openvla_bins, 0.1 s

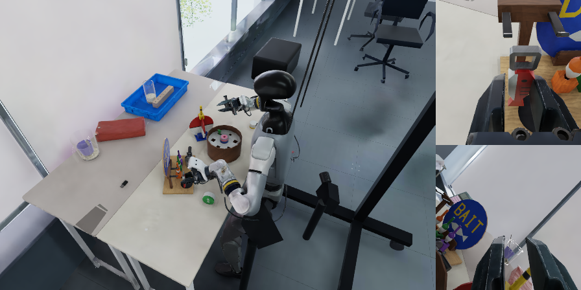R 8 -172 1266, -72 23 -65, -29 -96 -1, 17. L -141 136 1114, -90 29 32, 2 -71 70, 18. Camera 966, 1 -71 -70

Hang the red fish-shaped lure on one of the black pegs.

128 128 128 128 128 128 55 128 128 128 128 128 128 0
